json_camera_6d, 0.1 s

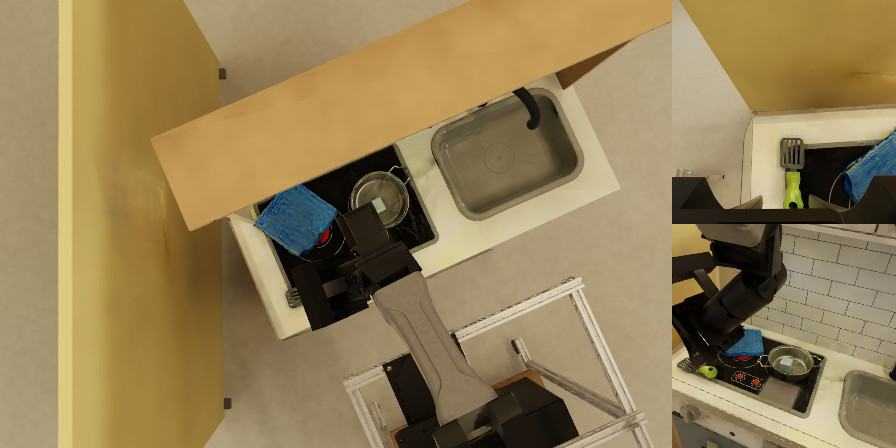R -10 110 974, -63 32 71, -36 -93 11, 45. Camera 1032, 0 -6 -100
{"arm": {"position": [-0.010, 0.110, 0.974], "rotation": [-0.694, 0.185, -0.696, -0.356, -0.928, 0.108], "gripper": 0.045}}

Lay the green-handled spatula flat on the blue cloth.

{"arm": {"position": [-0.014, 0.105, 0.971], "rotation": [-0.683, 0.194, -0.704, -0.355, -0.931, 0.088], "gripper": 0.046}}
